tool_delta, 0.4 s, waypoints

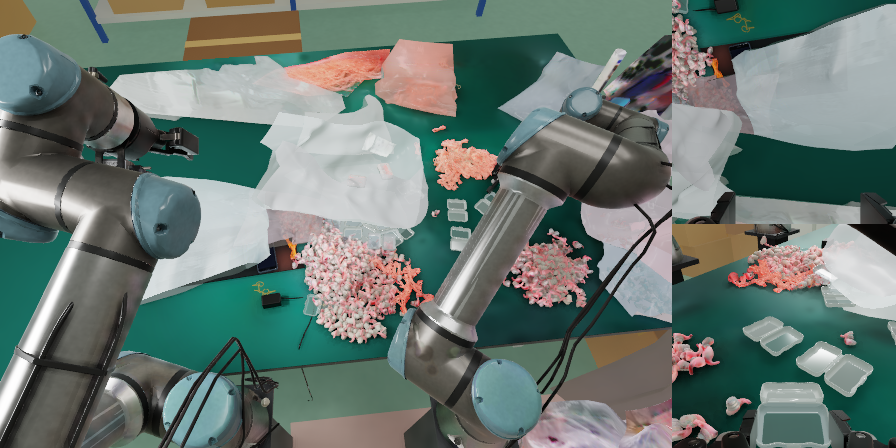R 439 892 676, -65 57 -50, -61 1 79, 54. L -303 498 476, -2 87 49, -100 -1 -2, 87. Camera 934, -1 83 55, 100 2 0

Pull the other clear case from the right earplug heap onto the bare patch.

R492501504500500500459 L500500500500500500501
